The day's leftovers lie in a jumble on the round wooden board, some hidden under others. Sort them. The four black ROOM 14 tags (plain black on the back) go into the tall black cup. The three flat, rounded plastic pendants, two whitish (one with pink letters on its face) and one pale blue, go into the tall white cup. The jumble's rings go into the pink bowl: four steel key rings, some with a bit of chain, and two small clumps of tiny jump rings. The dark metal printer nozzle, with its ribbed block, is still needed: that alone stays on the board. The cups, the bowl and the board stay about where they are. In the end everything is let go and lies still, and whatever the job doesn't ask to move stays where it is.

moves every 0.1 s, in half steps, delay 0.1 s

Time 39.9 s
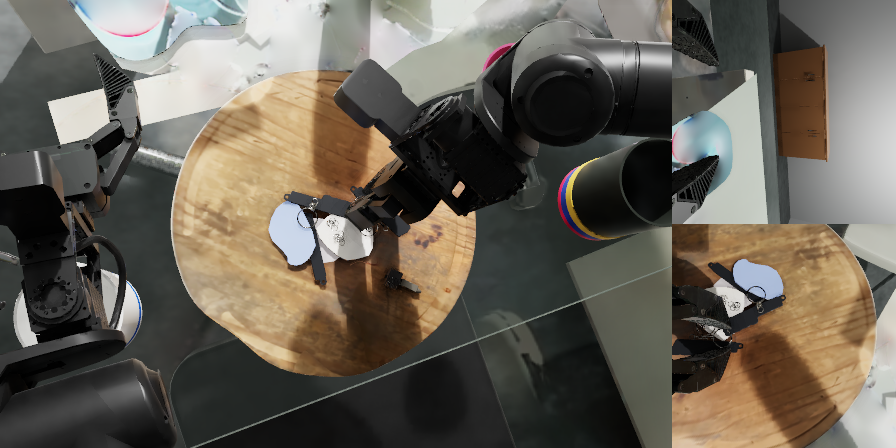C579 R540711283477597497562517577024e623605282 L456664311479525595598501522095e497624170

R503484498
R503464498
R503448501
R522440497509500492490
R541438489514498481490
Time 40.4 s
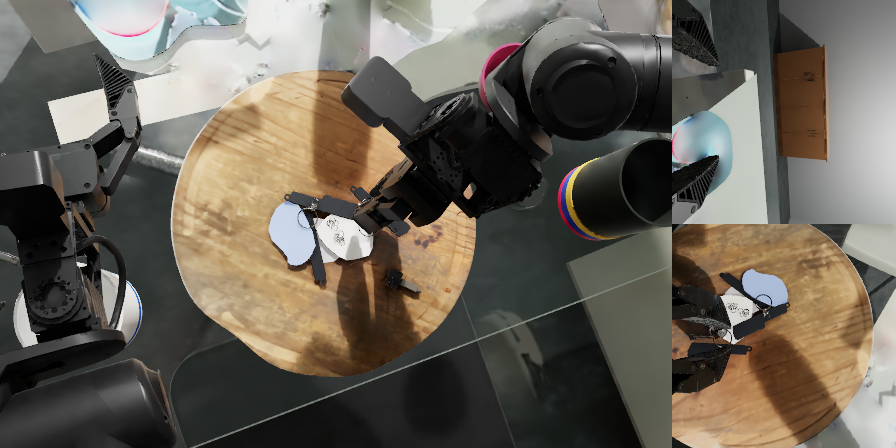C579 R541706281478597496562517577024e626603283 L456664311479525595598501522095e497624170

R541446479512496482490
R537456483512498485490
R521476488504500492490
R503492493
hold
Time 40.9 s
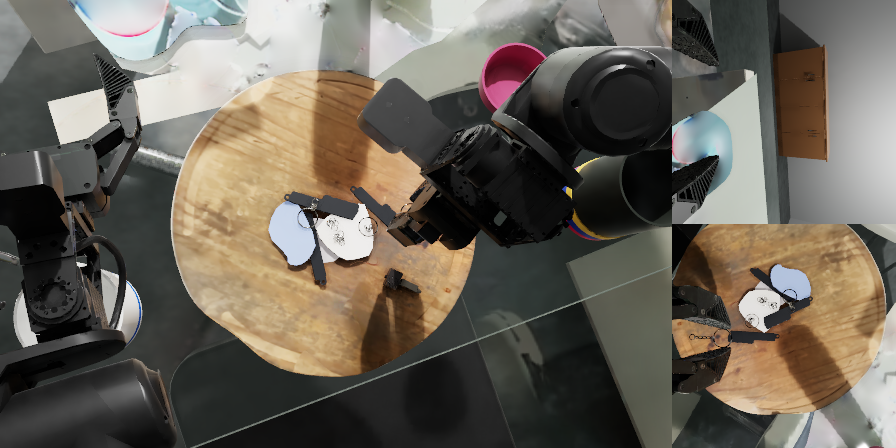C579 R550694278492600506562500578024e630602282 L456664311479525595598501522095e497624170

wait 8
R517500522
R535500544
R548502564
R549502566
R549502566
